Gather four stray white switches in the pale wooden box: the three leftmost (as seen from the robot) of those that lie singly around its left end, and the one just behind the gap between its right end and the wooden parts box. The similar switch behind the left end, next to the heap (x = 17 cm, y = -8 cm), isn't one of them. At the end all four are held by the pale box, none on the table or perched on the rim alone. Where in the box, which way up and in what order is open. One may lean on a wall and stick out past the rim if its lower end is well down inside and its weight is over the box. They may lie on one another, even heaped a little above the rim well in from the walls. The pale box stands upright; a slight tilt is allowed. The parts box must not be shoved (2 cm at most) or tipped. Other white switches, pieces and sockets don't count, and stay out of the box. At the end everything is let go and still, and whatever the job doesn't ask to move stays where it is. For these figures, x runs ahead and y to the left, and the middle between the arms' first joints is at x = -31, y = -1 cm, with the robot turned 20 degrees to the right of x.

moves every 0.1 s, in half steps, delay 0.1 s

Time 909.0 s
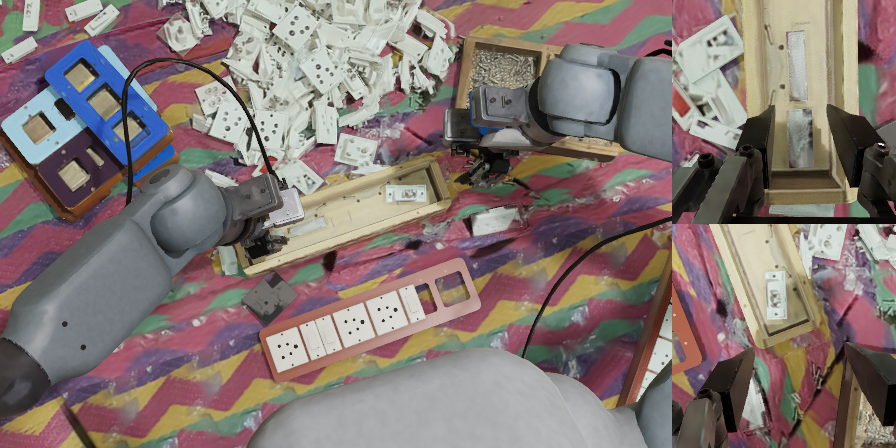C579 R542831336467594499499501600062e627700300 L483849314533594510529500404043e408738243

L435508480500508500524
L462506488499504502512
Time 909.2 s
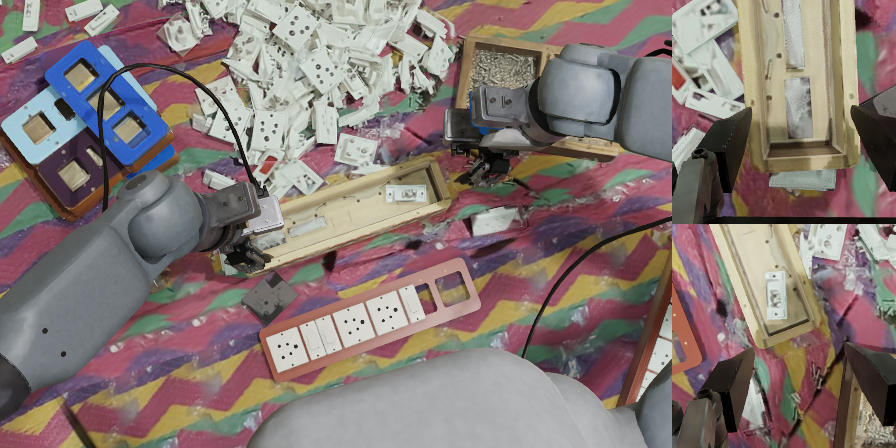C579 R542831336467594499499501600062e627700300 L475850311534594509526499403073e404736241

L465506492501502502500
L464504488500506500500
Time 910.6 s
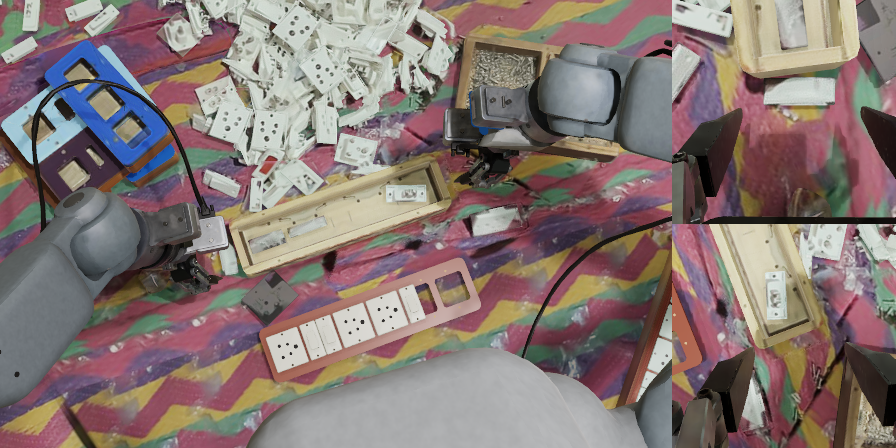C579 R542831336467594499499501600062e627700300 L460852307534594508522500402076e398731235

hold
hold
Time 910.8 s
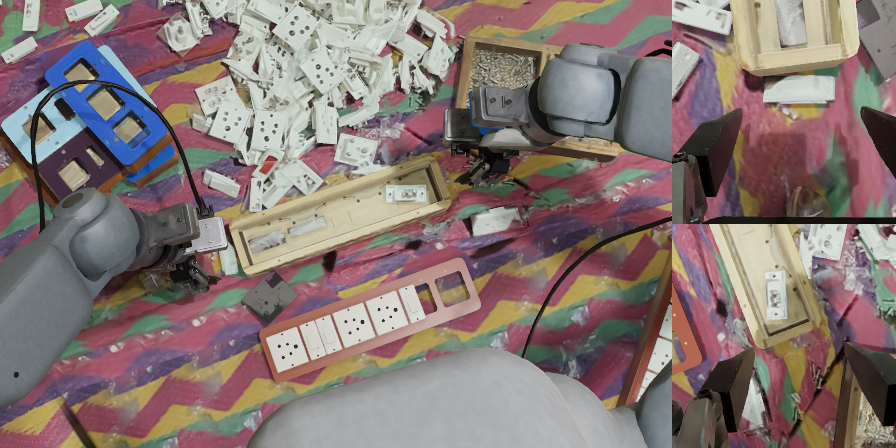C579 R542831336467594499499501600062e627700300 L460852307534594508522500402076e399732235

L508528500500502500500
L517554505
L520556501
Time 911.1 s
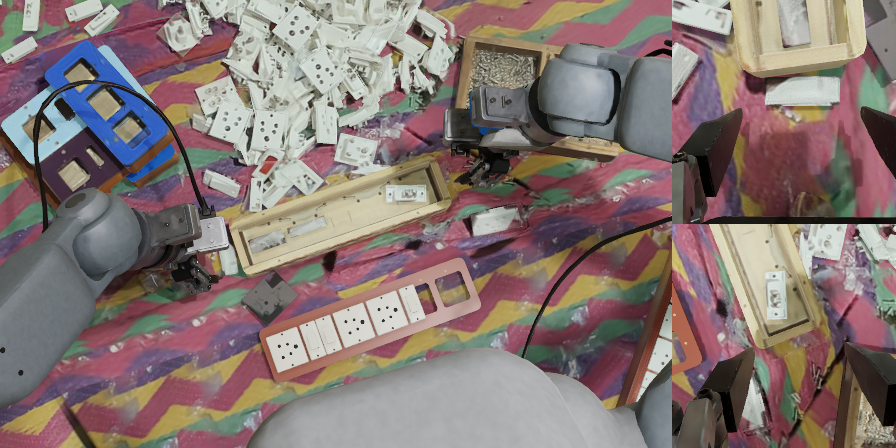C579 R542831336467594499499501600062e627700300 L461855308534594508521501402076e400733236

L513546499
L504524501498500501460
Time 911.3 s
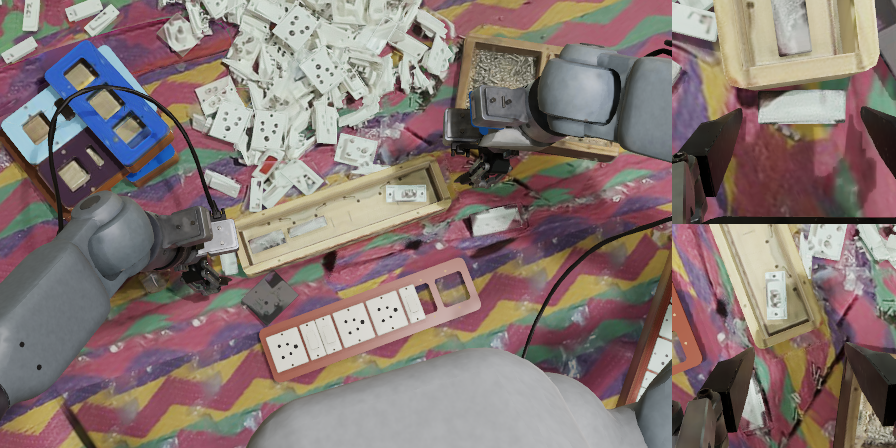C579 R542831336467594499499501600062e627700300 L463861308534594508521500402076e404736238

L501508498498502501460
L499500502500502500460
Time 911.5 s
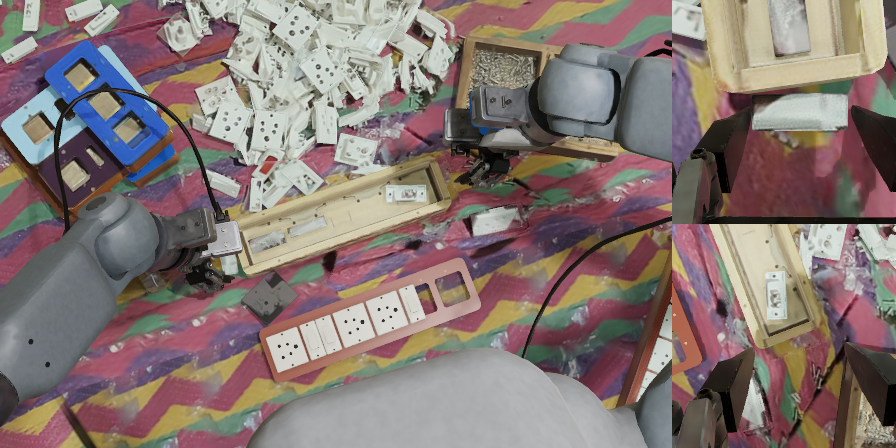C579 R542831336467594499499501600062e627700300 L463862308534594506521499402057e405737238

L501500502500500500460
L499500502500500500460
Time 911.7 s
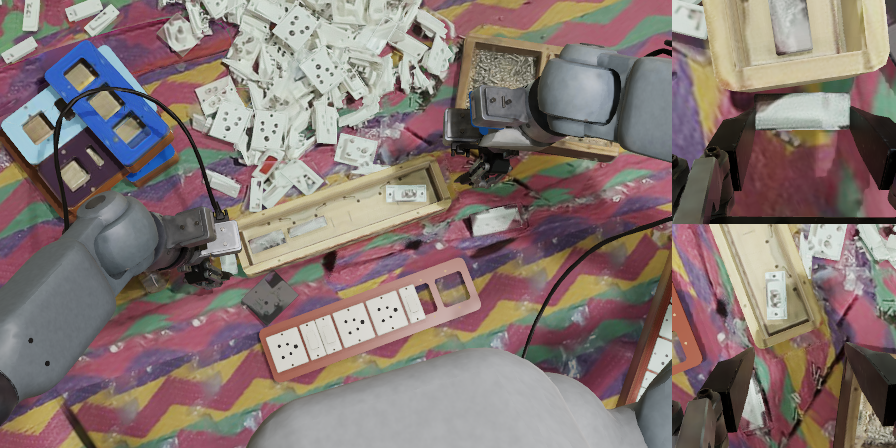C579 R542831336467594499499501600062e627700300 L463862308534594507520500402057e405737239

L502500501500500500460
L498472499
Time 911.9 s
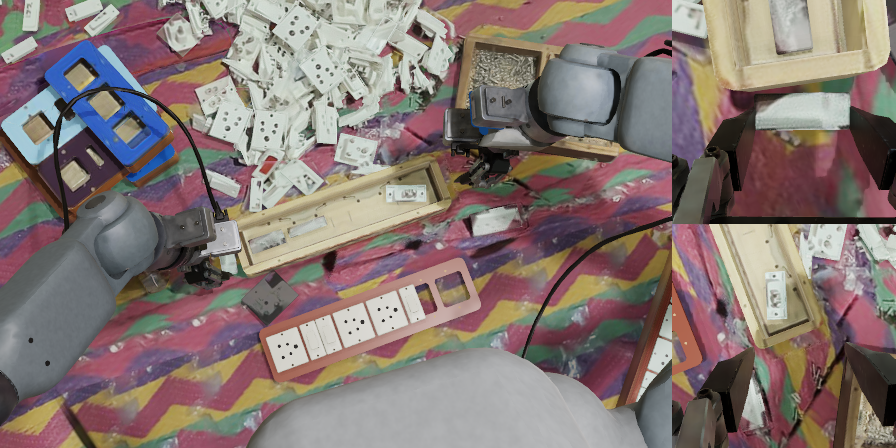C579 R542831336467594499499501600062e627700300 L463862308534594507520500402057e404737238

L496444499
L500430506
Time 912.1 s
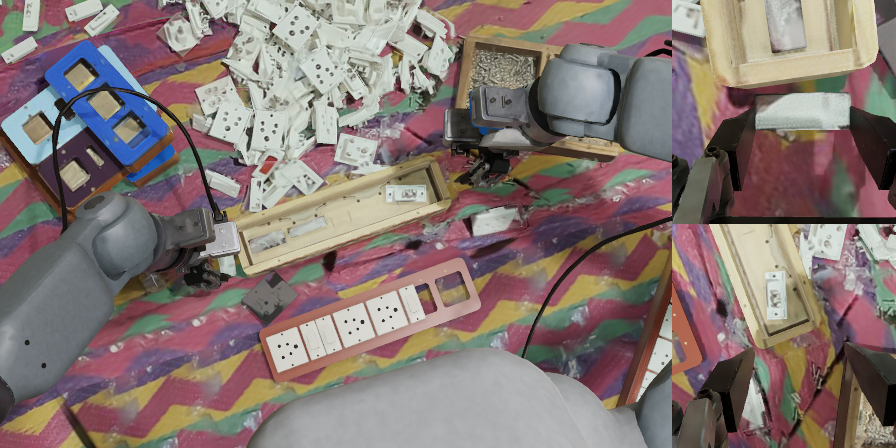C579 R542831336467594499499501600062e627700300 L462858307533594506521499402057e402735237

L510428509
L509456506
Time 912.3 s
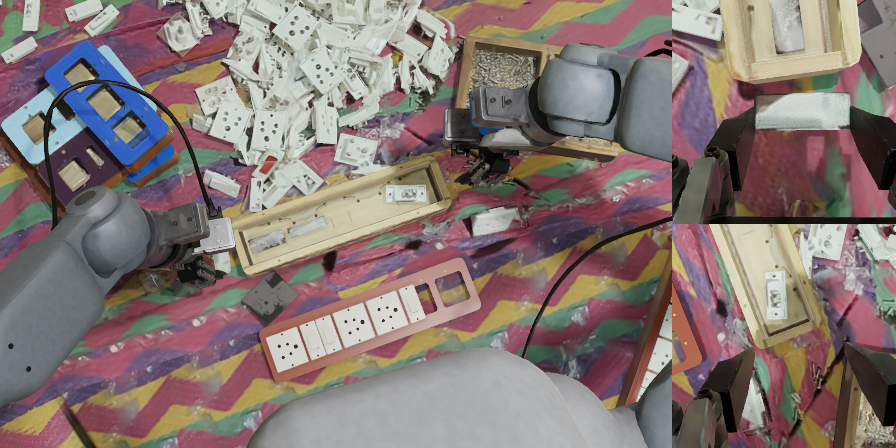C579 R542831336467594499499501600062e627700300 L462851307533594506521499402057e400732236

L507482506
L502496501
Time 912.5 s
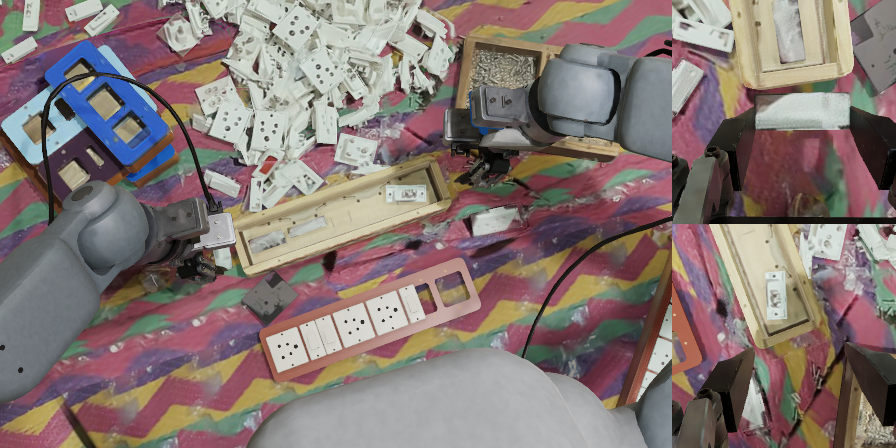C579 R542831336467594499499501600062e627700300 L463849308534594507520500402057e399731236

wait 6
L521500508500484500490
L539500515500468500490
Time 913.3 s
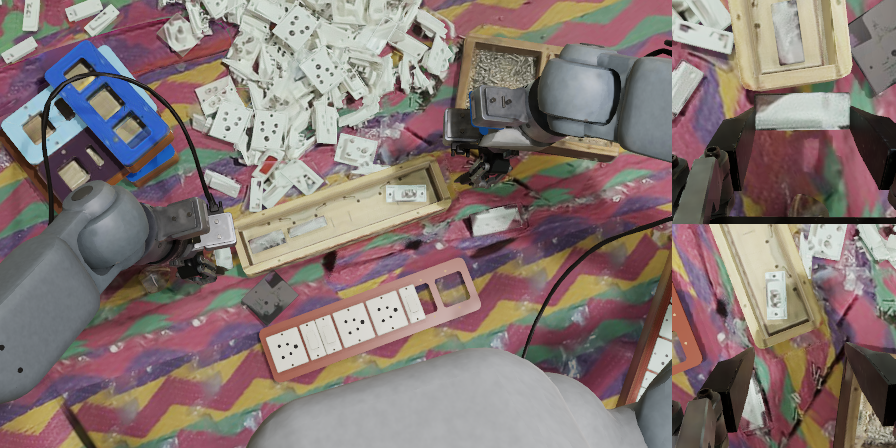C579 R542831336467594499499501600062e627700300 L463849309532594508526500403057e399732235

L558500514501466498490
L556500513501466498490
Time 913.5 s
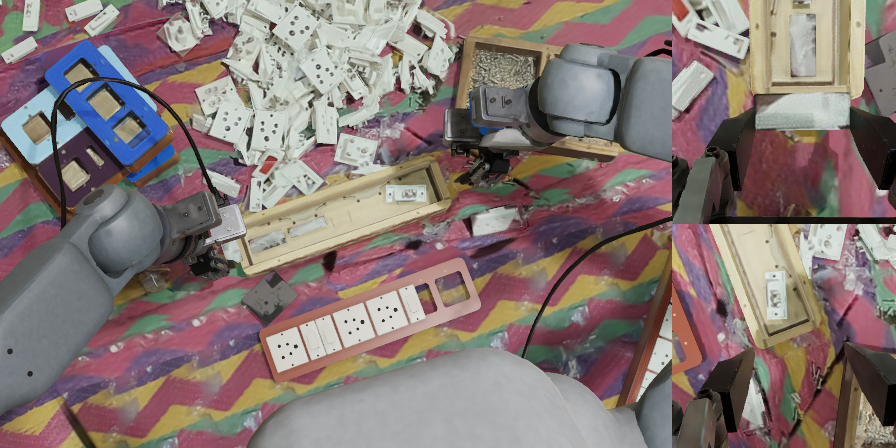C579 R542831336467594499499501600062e627700300 L468849311531594513538500408057e402735234

L556500515501464498490
L556500513501464498490
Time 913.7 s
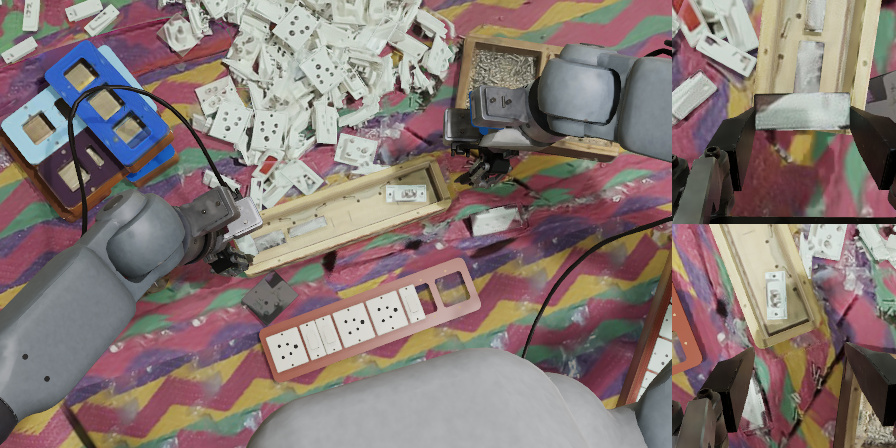C579 R542831336467594499499501600062e627700300 L473849313529594517551500414057e405739233

L556500513501464498490
L552500514500466500490
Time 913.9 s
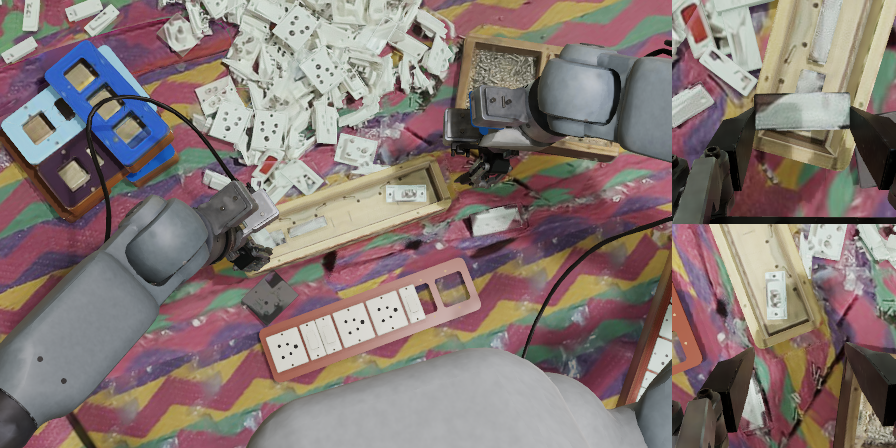C579 R542831336467594499499501600062e627700300 L479849314528594521563498422057e406739236

L543502516501466504490
L548502515501468502490
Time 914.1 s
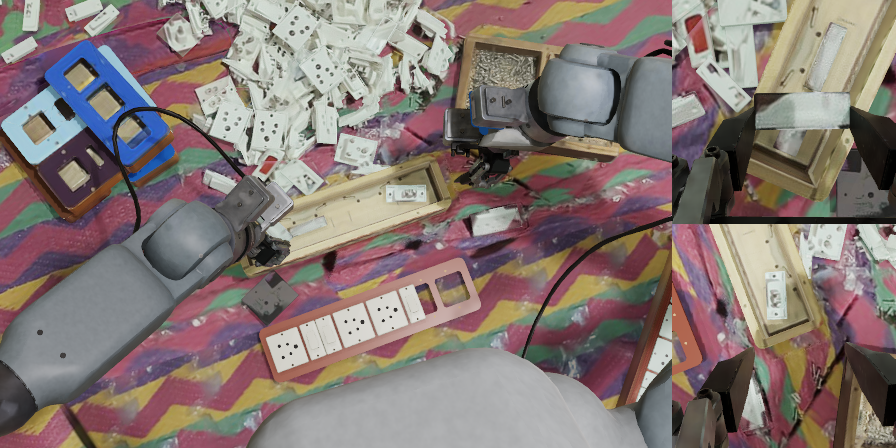C579 R542831336467594499499501600062e627700300 L483849317524594525573500432057e407737242

L551502510500468500490
L551502512500466500490e544532512
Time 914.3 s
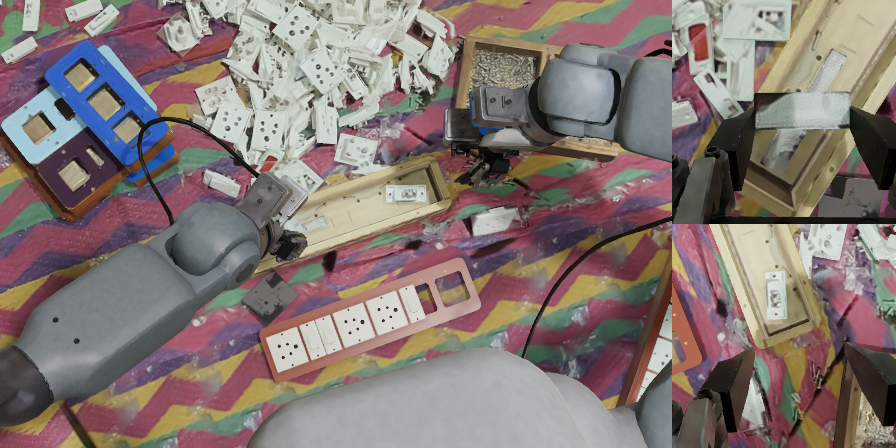C579 R542831336467594499499501600062e627700300 L488849318520594528581500442057e410739245

L552500514500464500490e550538507
L552500516500464500490
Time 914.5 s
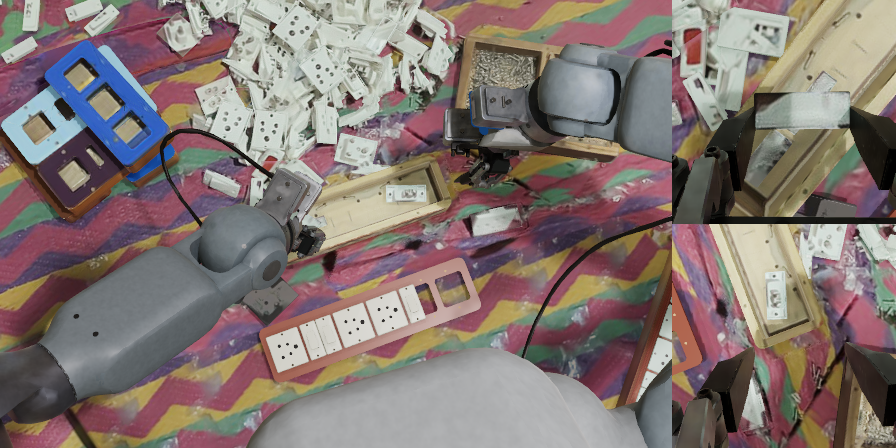C579 R542831336467594499499501600062e627700300 L493849320515594531588501453057e415743245

L552502516501464498490
L550504514501464498490
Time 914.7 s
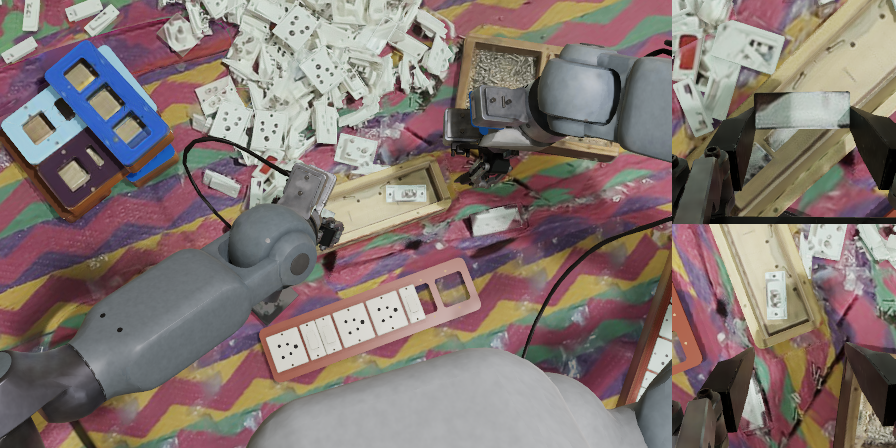C579 R542831336467594499499501600062e627700300 L498849322512594533594501465057e422748245

L548504513498462499490e561524519
L550504514499462498490e560516531
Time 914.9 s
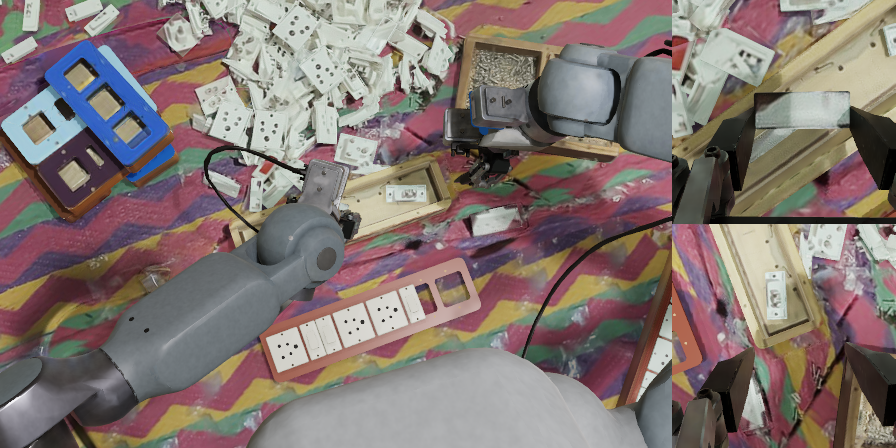C579 R542831336467594499499501600062e627700300 L503849323507594533598499480057e428751246

L538512519502466501490
L533524509499464502490
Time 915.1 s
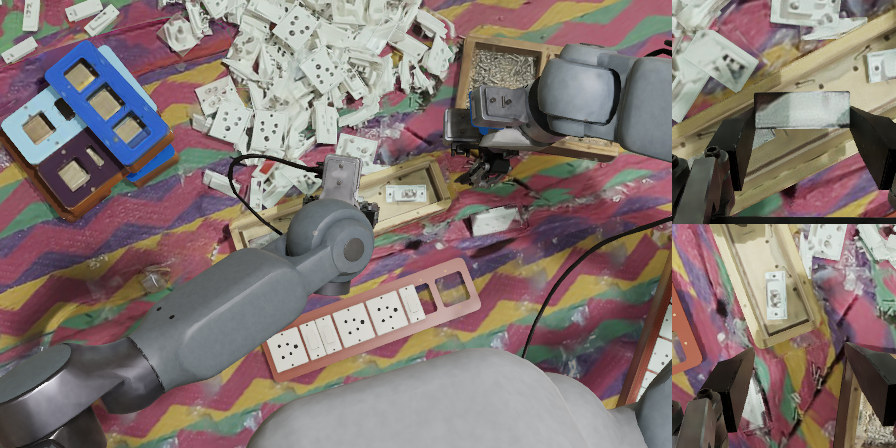C579 R542831336467594499499501600062e627700300 L506849325504594535599499489057e433752247

L519546499498478501490
L509562498e529502514
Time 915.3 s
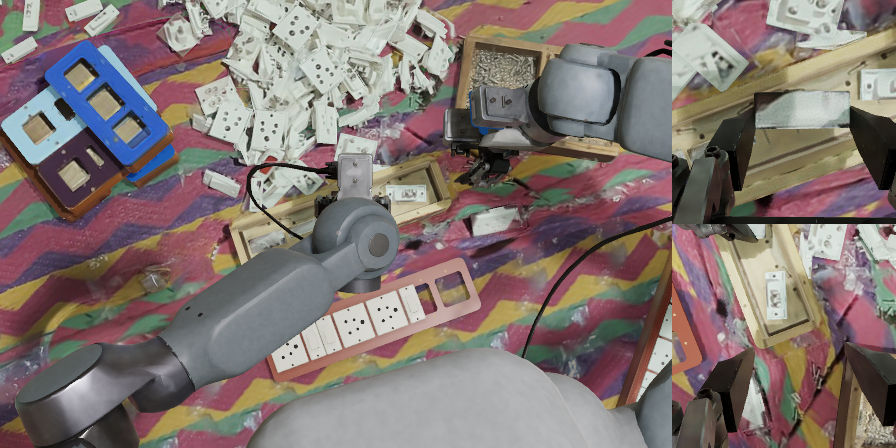C579 R542831336467594499499501600062e627700300 L511852326501594535600499501057e440755248

L490554497e510496517
L494532498
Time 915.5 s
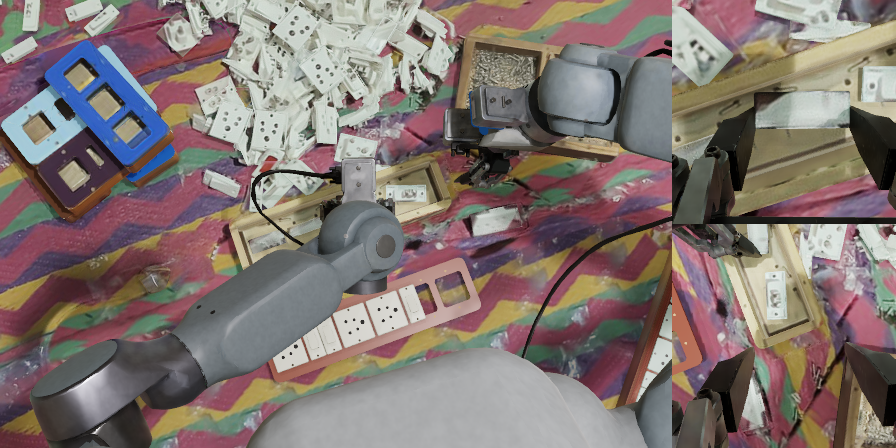C579 R542831336467594499499501600062e627700300 L510859325499594534600500502057e442755249

L501514502500500500514
L502508501500500500509
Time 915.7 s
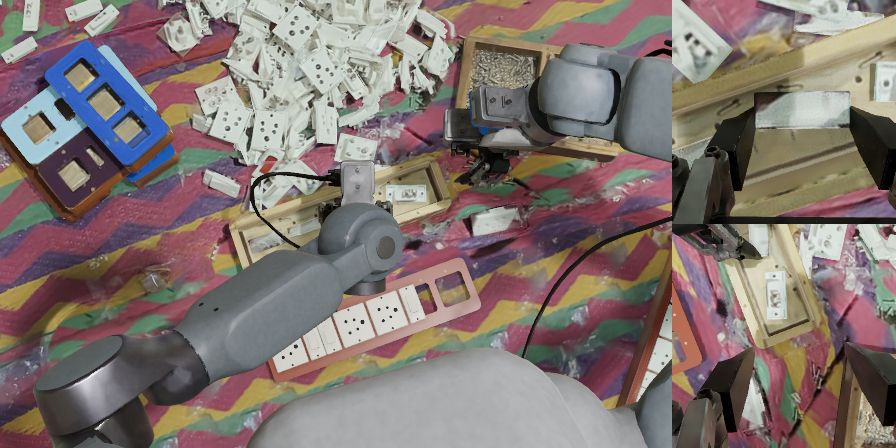C579 R542831336467594499499501600062e627700300 L510860326500594534600500502057e443755250

L502470501500500500507
L502434501
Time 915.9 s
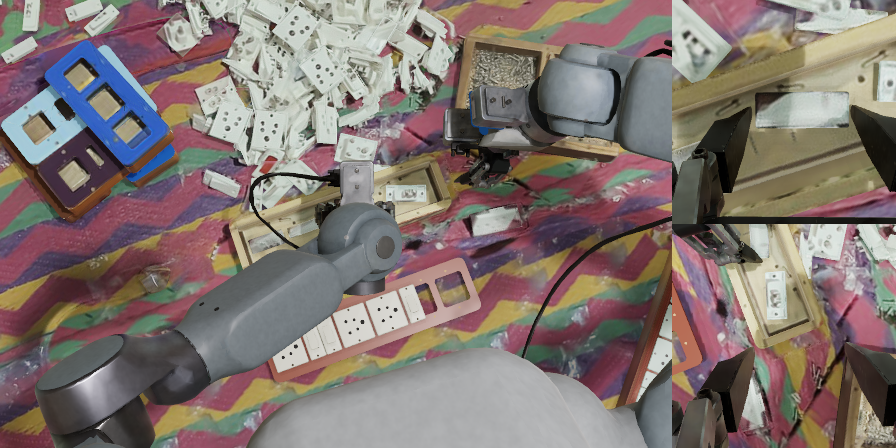C579 R542831336467594499499501600062e627700300 L509860325499594534600500502065e442755250

L494408490
L485402473
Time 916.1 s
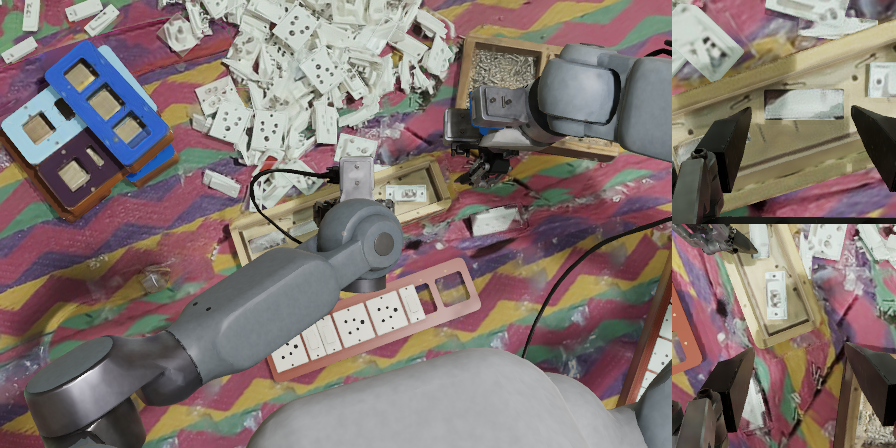C579 R542831336467594499499501600062e627700300 L508850324499594534600501503065e438754248

L477410456e434482478
L477416448e434478478
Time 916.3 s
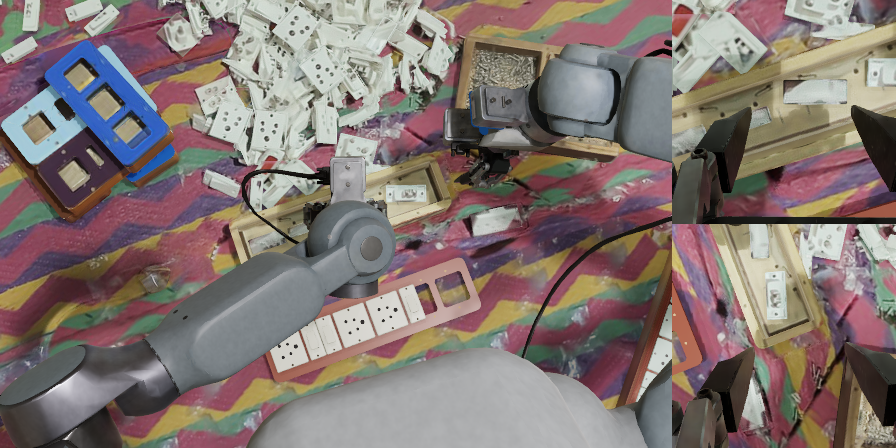C579 R542831336467594499499501600062e627700300 L504841320499594533600500503065e431752246

L478432459
L488448470
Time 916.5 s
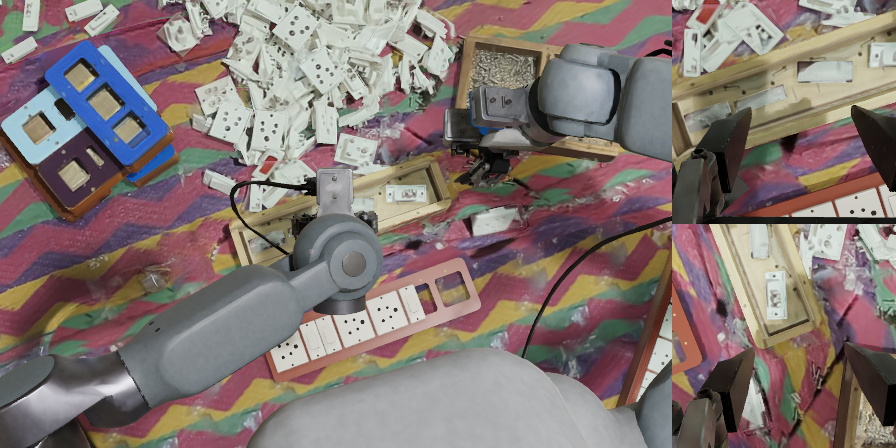C579 R542831336467594499499501600062e627700300 L501834315499594534600500503065e426750244

L496474484
L502492494
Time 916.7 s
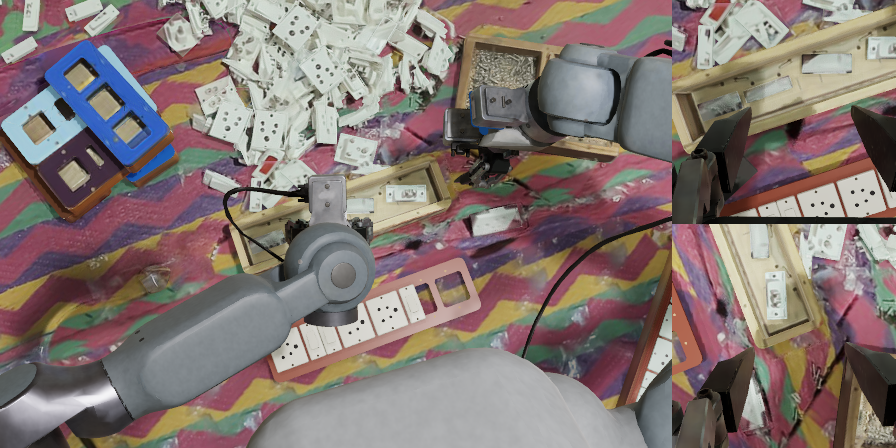C579 R542831336467594499499501600062e627700300 L500831314499594534600500502065e424750243

hold
hold
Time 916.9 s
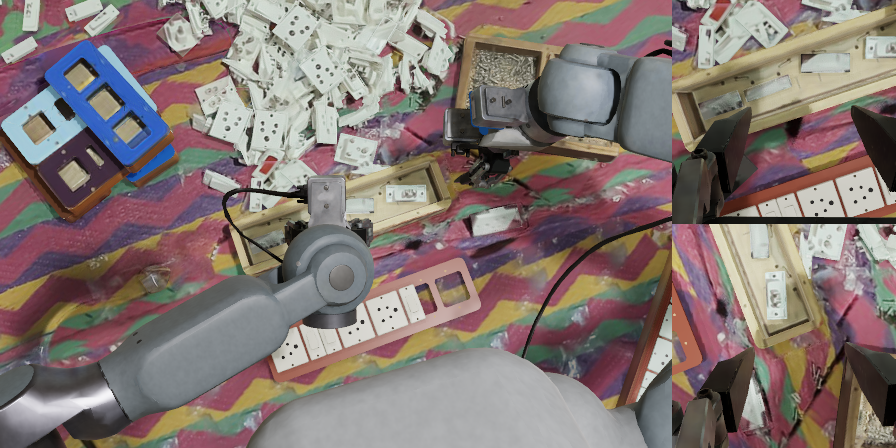C579 R542831336467594499499501600062e627700300 L500830314500594534600500502065e423750242

hold
hold
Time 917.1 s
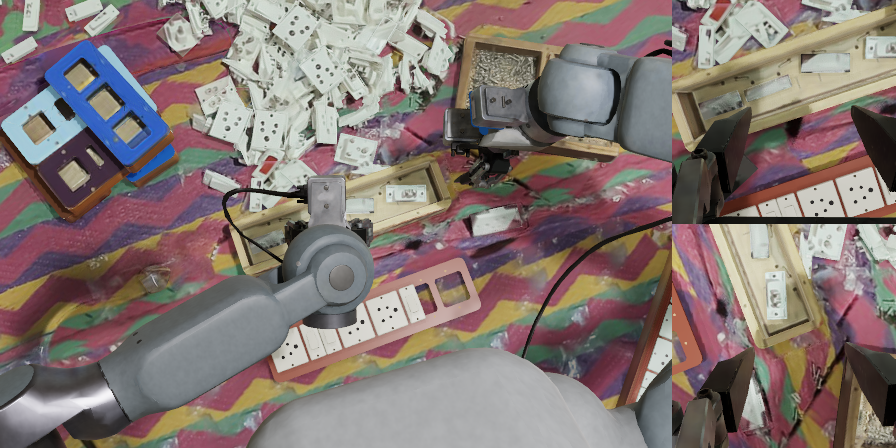C579 R542831336467594499499501600062e627700300 L500831314500594534600500502065e423750242

hold
hold
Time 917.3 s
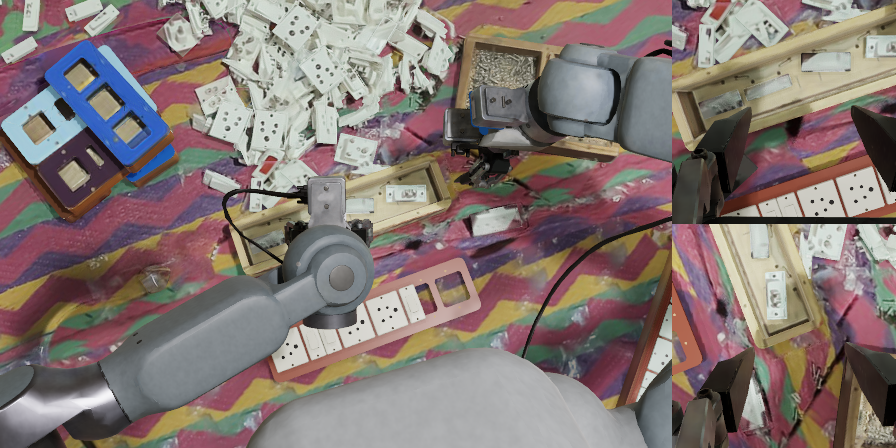C579 R542831336467594499499501600062e627700300 L500831313500594534600500502065e423750242

hold
hold
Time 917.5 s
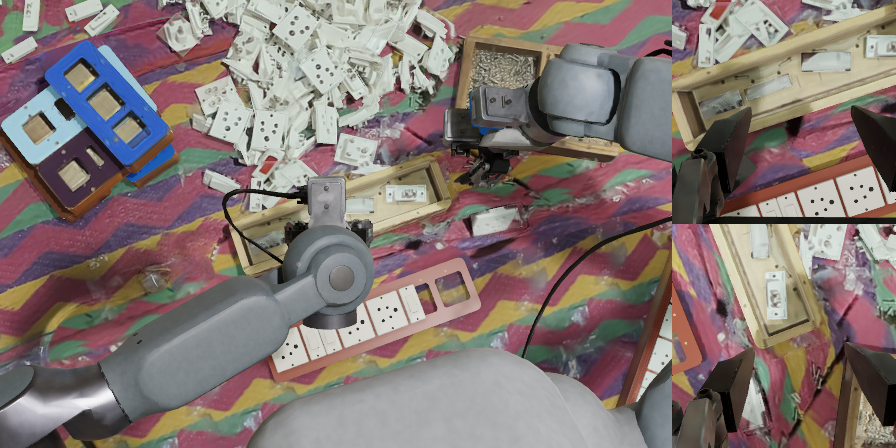C579 R542831336467594499499501600062e627700300 L500831313500594534600500502065e423750242

hold
hold
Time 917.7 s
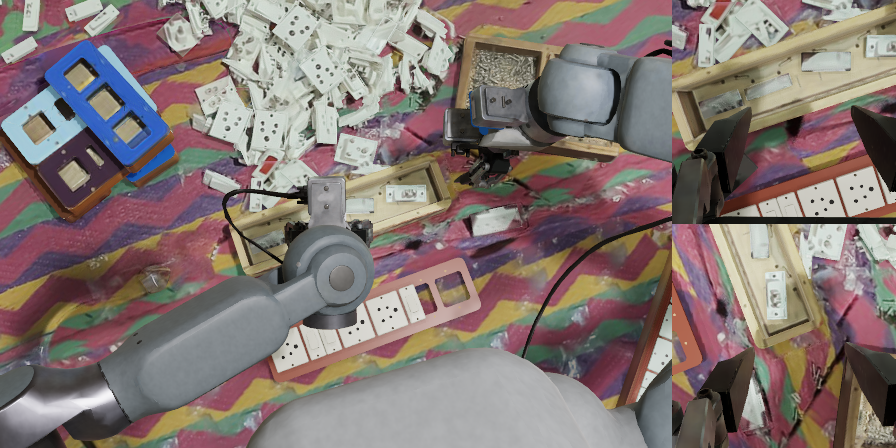C579 R542831336467594499499501600062e627700300 L500831313500594534600500502065e423750242

hold
hold
